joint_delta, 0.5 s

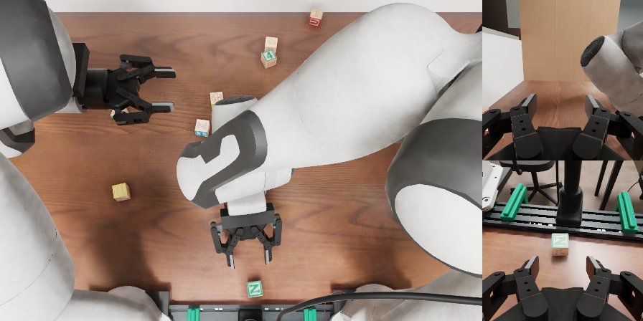R joints 20 16 25 -150 24 124 153, 120 3 60, -71 -9 -70, -12 99 0, 60. L joints -7 23 30 -136 -74 72 117, 410 155 225, 0 -100 -1, -100 0 0, 60. Camera 31 33 883, 34 -2 -94, -1 -100 1

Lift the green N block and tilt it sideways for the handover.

R512522514462527562487500 L500500500500500500500501
